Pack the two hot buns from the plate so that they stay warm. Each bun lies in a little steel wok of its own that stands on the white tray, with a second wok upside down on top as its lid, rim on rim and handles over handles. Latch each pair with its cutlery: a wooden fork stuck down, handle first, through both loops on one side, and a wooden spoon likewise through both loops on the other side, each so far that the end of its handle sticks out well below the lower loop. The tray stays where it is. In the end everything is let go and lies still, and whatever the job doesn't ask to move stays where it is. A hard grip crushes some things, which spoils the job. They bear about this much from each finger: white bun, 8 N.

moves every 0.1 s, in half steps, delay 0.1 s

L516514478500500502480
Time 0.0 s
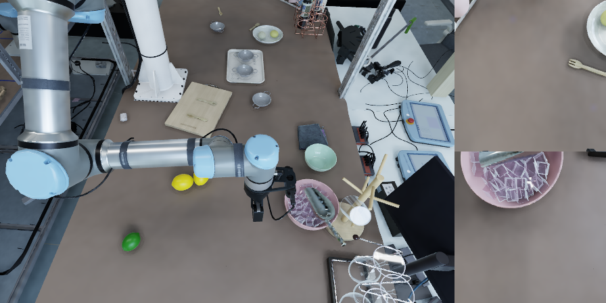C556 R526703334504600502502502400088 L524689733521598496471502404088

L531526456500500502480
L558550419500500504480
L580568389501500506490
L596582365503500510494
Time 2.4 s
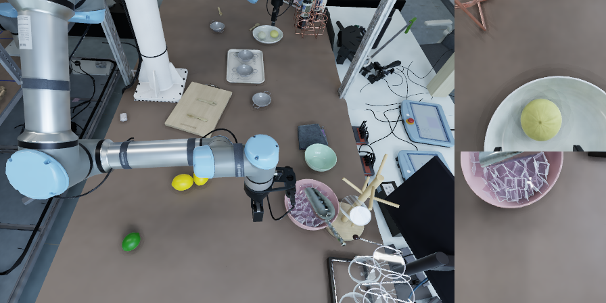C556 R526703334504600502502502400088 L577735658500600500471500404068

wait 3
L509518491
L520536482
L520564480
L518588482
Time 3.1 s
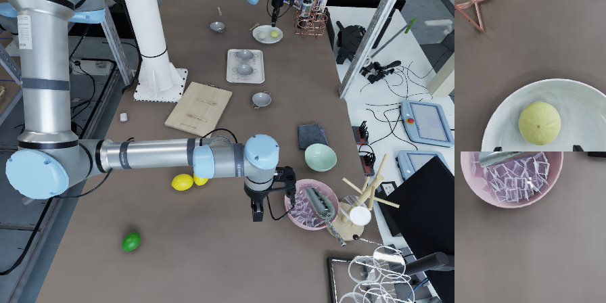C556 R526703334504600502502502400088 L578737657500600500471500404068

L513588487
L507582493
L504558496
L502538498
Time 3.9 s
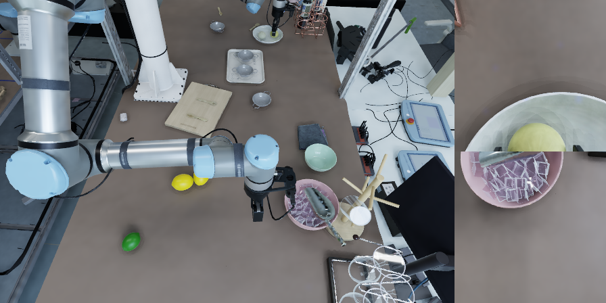C556 R526703334504600502502502400088 L580750655500600500471500404068

hold
hold
L500500500500500500484
L500498500500500500484
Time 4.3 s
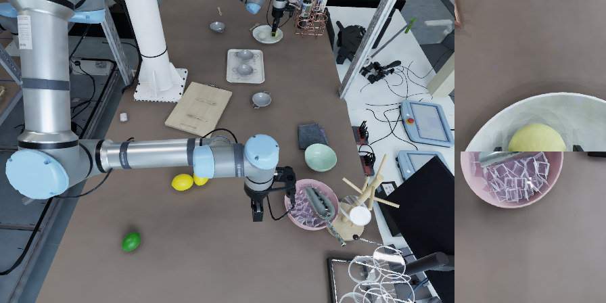C556 R526703334504600502502502400088 L580750655500600500471500404068

L500498500500500500484
hold
hold
hold
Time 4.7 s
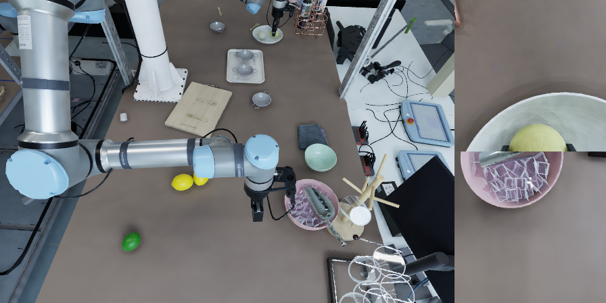C556 R526703334504600502502502400088 L580750655500600500471500404055

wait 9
L500470498
L500438498
L477414458
L453400419
L428416375
L406436343
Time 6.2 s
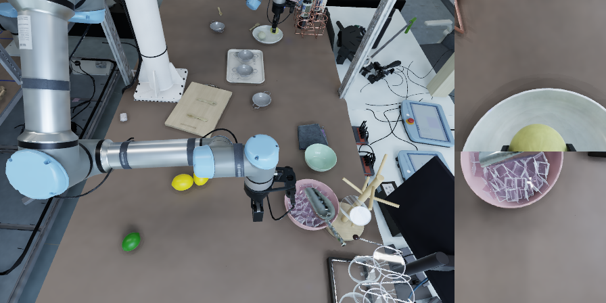C556 R526703334504600502502502400088 L579743653500600500471500404055

L394460323
L387478311
L384488306
L382494302
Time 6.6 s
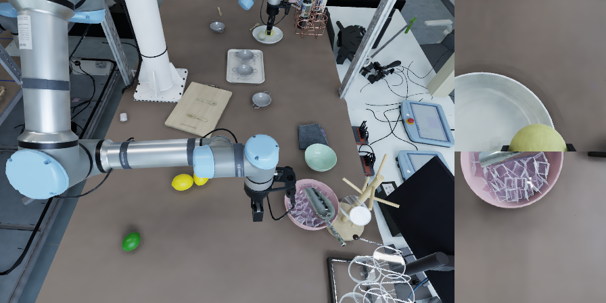C556 R526703334504600502502502400088 L568735634500600500471500404055

L381496300
L381498300
L381498300
L381498300
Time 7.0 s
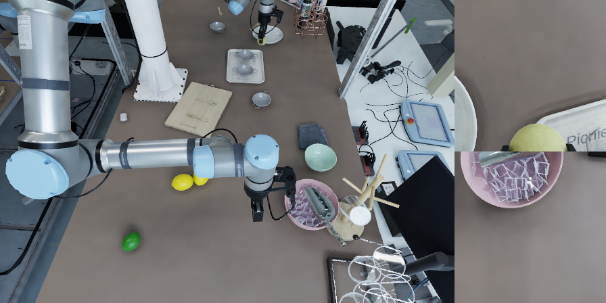C556 R526703334504600502502502400088 L552735608500600500471500404055

L381498300
L381498300
L387500311
L394500323
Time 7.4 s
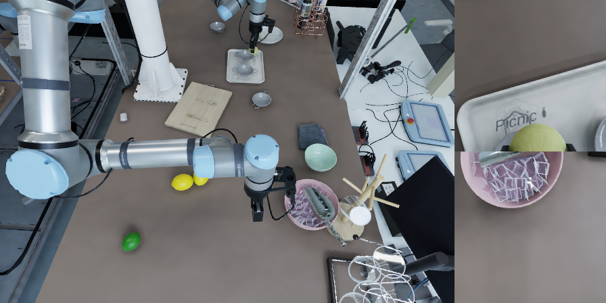C556 R526703334504600502502502400088 L539735584500600500471500404055

L411498351
L426498375
L448498415
L466500445
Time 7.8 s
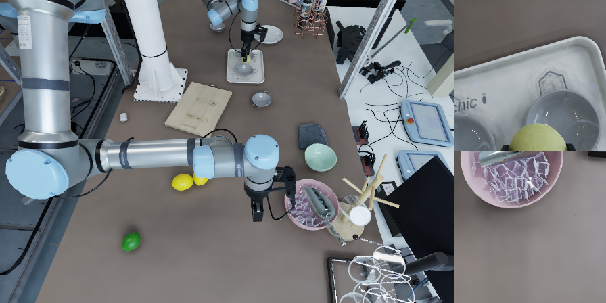C556 R526703334504600502502502400088 L528734565500600500471500404055

L481502470
L488502483
L493502491
L495500494
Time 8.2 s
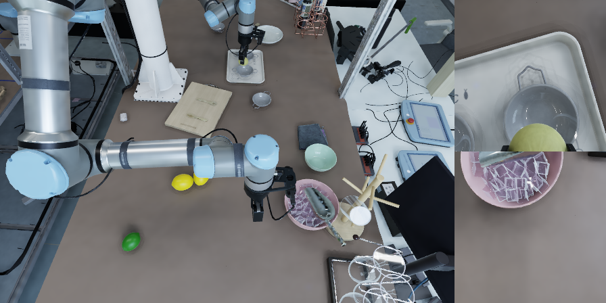C556 R526703334504600502502502400088 L525734561500600500471500404055

hold
hold
hold
hold
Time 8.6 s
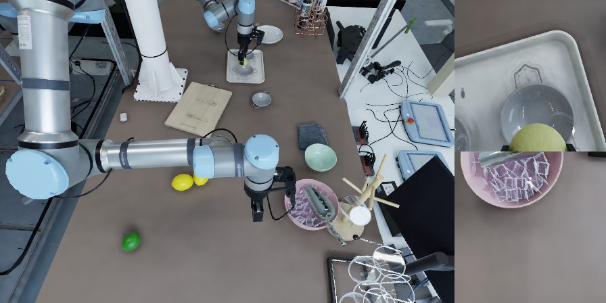C556 R526703334504600502502502400088 L524734560500600500471500404055

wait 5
L511518495
L523538487
L525564485
L524582483
L517582488
L507576491
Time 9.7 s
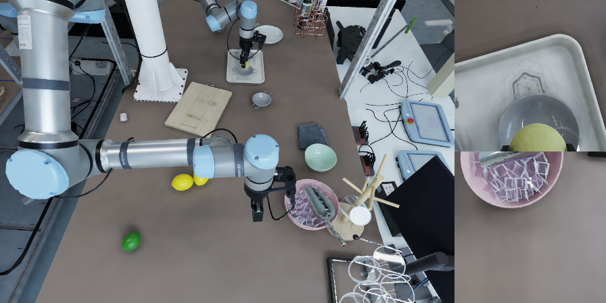C556 R526703334504600502502502400088 L527739559500600500471500404055

L501554494
L499536494
L498520496
L498510496
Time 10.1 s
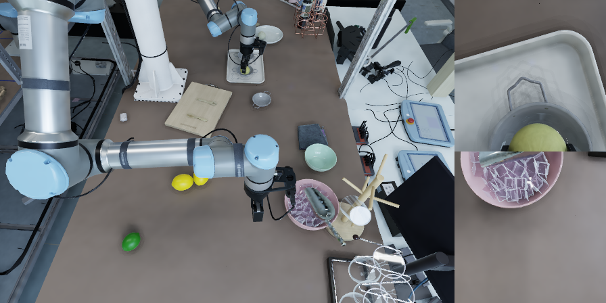C556 R526703334504600502502502400088 L528748558500600500471500404055

L498506496
L498504496
L498502496
hold
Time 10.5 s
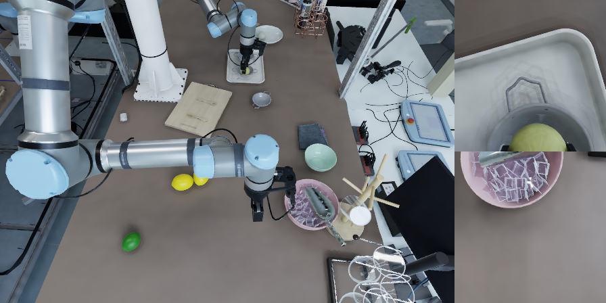C556 R526703334504600502502502400088 L528749558500600500471500404055

hold
hold
hold
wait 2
L500500502500500500514
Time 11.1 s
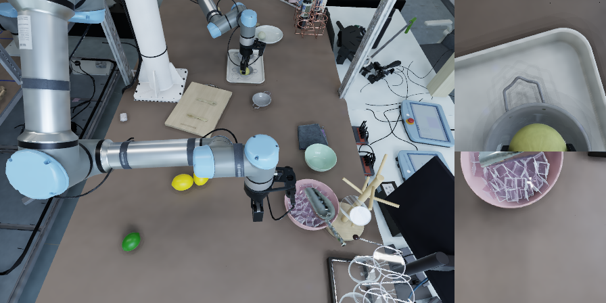C556 R526703334504600502502502400088 L528749558500600500471500404055

L500500502500500500507
L500500500500500500507
L500500500500500500507
hold
